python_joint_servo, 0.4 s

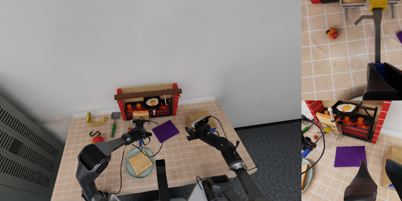R joints 0 51 -31 45 31 -53, 264 -220 227, 76 36 -54, 42 -91 -1, 36. L joints -44 106 -65 30 38 -61, 330 63 73, 43 -3 -90, -10 -100 -2, 18. Camera -121 14 939, 65 -4 -76, -10 -99 -3
right.servo_j([0.003, 0.883, -0.545, 0.791, 0.533, -0.931])
right.gripper.move(0.036)
left.servo_j([-0.768, 1.844, -1.136, 0.515, 0.656, -1.056])
left.gripper.move(0.018)

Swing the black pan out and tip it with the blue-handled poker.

left.servo_j([-0.798, 1.843, -1.140, 0.540, 0.680, -1.124])
left.gripper.move(0.000)
